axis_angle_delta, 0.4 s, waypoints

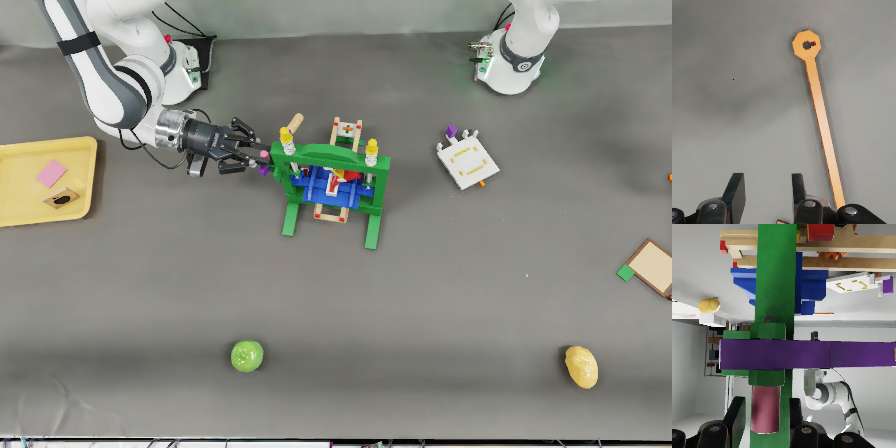R 388 -154 260, 18 96 -24, -98 18 -1, 29. L 431 861 120, 2 5 -100, 38 92 6, 31. Camera 827 39 1061, -32 -4 -95, 0 100 -4

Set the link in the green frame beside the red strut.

right position: 0.0 0.0 0.0; gripper: 2.9
left position: 1.0 5.5 -1.1; rotation: -0.29 -0.02 0.96 11.2
